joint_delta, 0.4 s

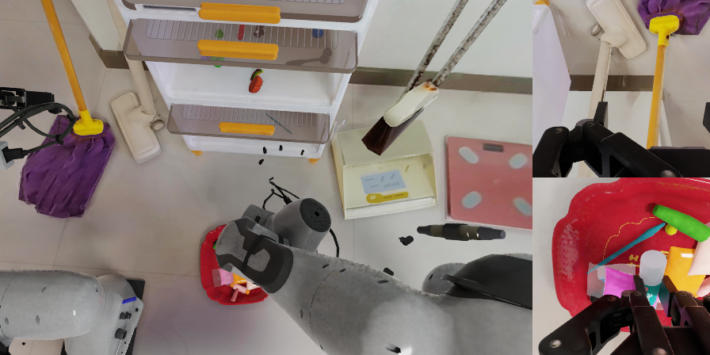R joints 123 15 -48 -149 100 156 -128, 139 46 41, -14 43 -89, -94 -33 -1, 21. L joints 3 -64 7 -160 4 126 5, 350 440 404, 50 1 -86, -1 100 1, 89. Camera 30 -22 969, 33 2 -94, 7 -100 0

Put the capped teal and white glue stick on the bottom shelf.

R508305490434247620713480 L500500500500500500500501
